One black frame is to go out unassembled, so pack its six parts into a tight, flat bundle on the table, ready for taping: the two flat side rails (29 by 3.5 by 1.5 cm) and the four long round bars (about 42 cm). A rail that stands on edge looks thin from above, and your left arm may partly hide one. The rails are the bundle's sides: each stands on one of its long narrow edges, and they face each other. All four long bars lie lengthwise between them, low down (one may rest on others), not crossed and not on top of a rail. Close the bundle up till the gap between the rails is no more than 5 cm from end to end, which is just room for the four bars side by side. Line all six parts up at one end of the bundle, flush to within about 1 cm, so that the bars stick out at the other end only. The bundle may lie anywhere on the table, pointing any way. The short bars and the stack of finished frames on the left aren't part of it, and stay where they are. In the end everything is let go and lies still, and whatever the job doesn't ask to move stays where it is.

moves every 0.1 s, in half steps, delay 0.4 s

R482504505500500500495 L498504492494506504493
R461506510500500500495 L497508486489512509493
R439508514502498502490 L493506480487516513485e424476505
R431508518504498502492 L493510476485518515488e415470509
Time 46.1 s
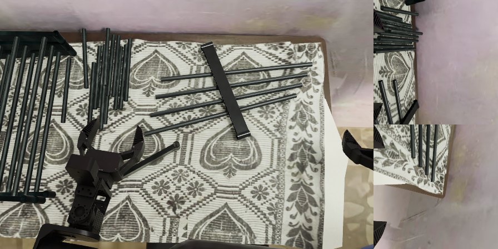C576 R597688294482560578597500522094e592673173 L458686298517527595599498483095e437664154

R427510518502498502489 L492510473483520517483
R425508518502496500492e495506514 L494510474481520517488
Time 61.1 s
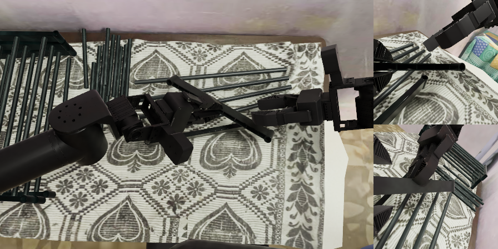C576 R538684300412546506537562569059e623651225 L515693305576558528466573441015e397640242

R557472481527480490500 L473504554480472507490
R559476481527478492508 L469496556480472507490
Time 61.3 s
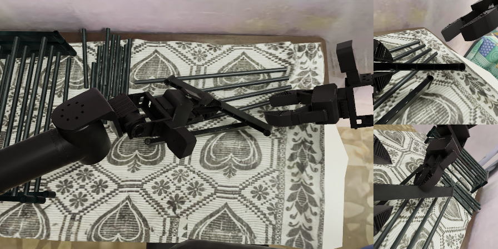C576 R544680299413548504533553578059e628646222 L513696309572562531469569434015e398641244

R561480482527478492508 L469494556480472505490e521508517
R565484484527480492514 L464498558480472503490e523510515
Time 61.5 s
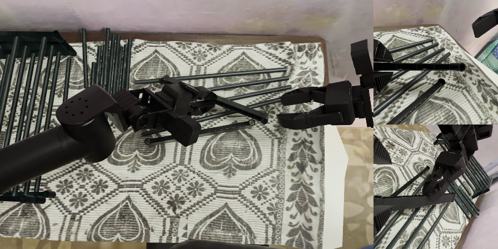C576 R550677297414551503529544585059e632640219 L511699314567567533474562426015e400642245

R563488486524482493510 L465506550480472501490
R541496490512490495507e509480481 L476506533488482501490
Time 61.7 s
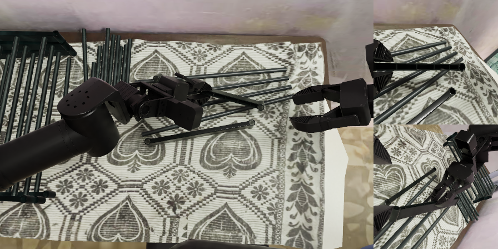C576 R556674296416554502523533591061e636634216 L507699320562571534481555419015e402642247

R535498492510492495514e505486484 L482508525490488501490
R533494492514488497512 L482516525488486501490
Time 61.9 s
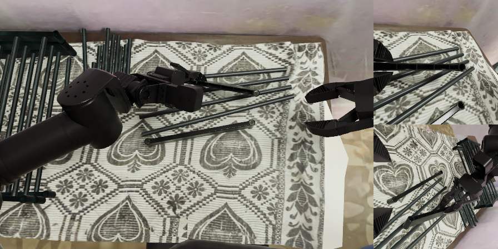C576 R563672294417556501516523596068e638629213 L504698326557574534488549414015e404643249

R536496494512490497509 L480516527490486501490
R528498494510492499500 L485512521492490500490
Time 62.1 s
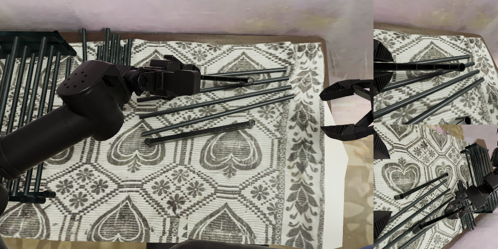C576 R568671293419559500513517598075e639626210 L501699329554577535495544411015e405643250

R516500497506496498500 L489506511496494500490
R514500497504498498508 L491506510496494500490
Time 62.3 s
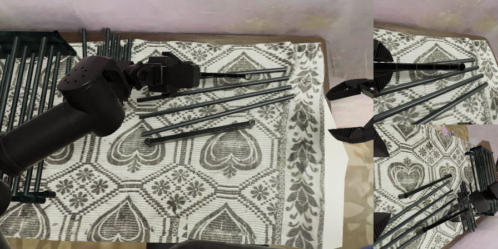C576 R571670292420560500508511599083e640625209 L499701332552578534499540408015e407644251

R514498497504496498508 L493506510496494500490
R514498497504496498506 L493508510496494500490
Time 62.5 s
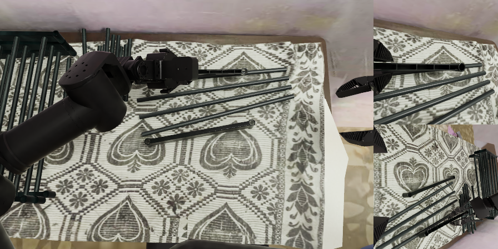C576 R574670292420560500506507600086e641623208 L498703334551579533502538407015e408644252

R512498497504496500500 L494506508
R512498497504496500500 L494506508496496500490
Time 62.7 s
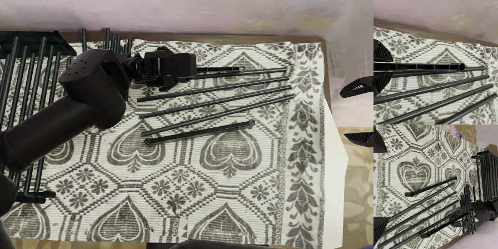C576 R575670292421561500505505600087e641621207 L497703334551580533504537407015e408644252

R512498497504496498500 L494506508496496500490
R512498499504496498500 L496506508496496500490
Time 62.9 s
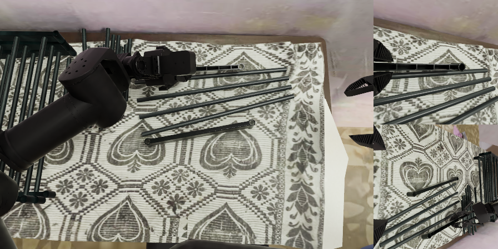C576 R577670291421562500503504600094e641620207 L496704335550580533505536407015e409644253

R508498498 L496504506
hold
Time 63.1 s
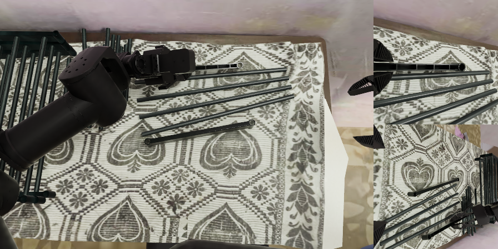C576 R578670291421562500502502600094e641619207 L495705336549580533507535406015e409644253

hold
hold
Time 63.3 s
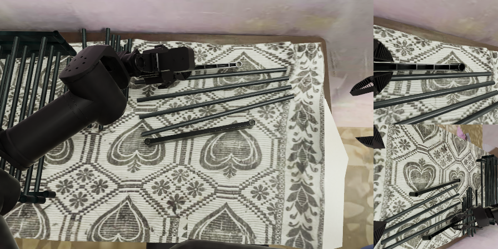C576 R579670291422563500500500600094e641619207 L495705337549581533508533406015e410645253

hold
hold
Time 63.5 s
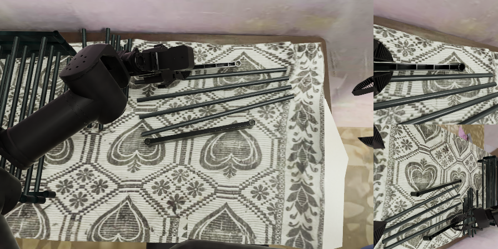C576 R580670291422563500500500600094e641619207 L495705337549581533508533406015e410645253

hold
hold
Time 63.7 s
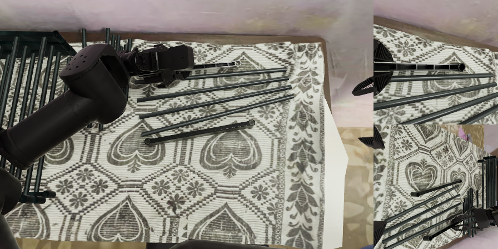C576 R580670291422562500500500600094e641619207 L495705337549581533508533406015e410645253

L498512504
L498524506
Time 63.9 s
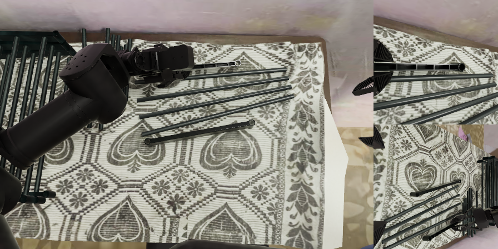C576 R580670291422562500500500600094e641618207 L495705337549581533508533406015e410645253

L503528486494498500490
L506524464486496499490
L511512449482496497490
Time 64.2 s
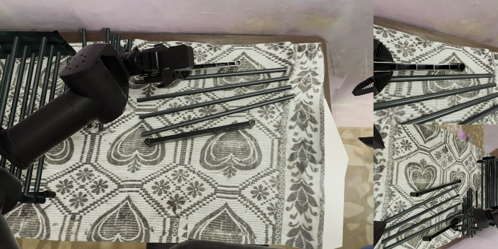C576 R580670291422562500500500600094e641618207 L495706338549581533508533406015e410645253

L513502443482496497490
L512502439480496497490
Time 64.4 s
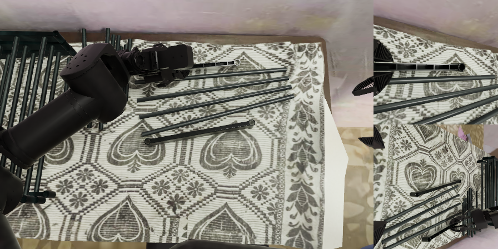C576 R580670291422562500500500600094e641618207 L494708337549581532509531406015e410645253

L512502439480494497490
L510502440480494499490
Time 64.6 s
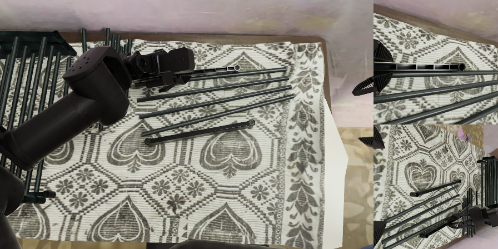C576 R580670291422562500500500600094e641618207 L496710332549583527511525404015e410646253

L509502442482496497490
L508502464488498497490
